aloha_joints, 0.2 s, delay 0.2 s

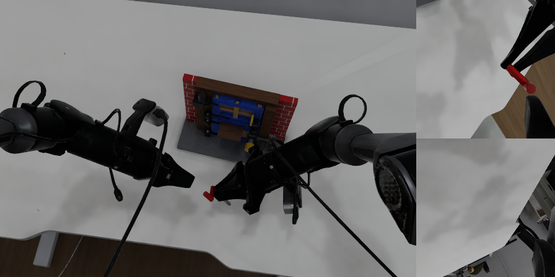R joints 24 124 -58 72 55 66, 239 -12 97, -29 73 -62, -90 1 43, 5. L joints -17 103 -40 -78 49 75, 237 58 165, -4 -78 -62, -44 -54 71, 23. Camera 5 -17 886, 39 5 -92, 13 -99 0
[-0.295, 1.798, -0.699, -1.360, 0.857, 1.302, 0.23, 0.418, 2.166, -1.015, 1.261, 0.964, 1.158, 0.05]

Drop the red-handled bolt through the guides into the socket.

[-0.308, 1.819, -0.685, -1.388, 0.859, 1.325, 0.23, 0.413, 2.157, -1.023, 1.302, 1.000, 1.169, 0.00]
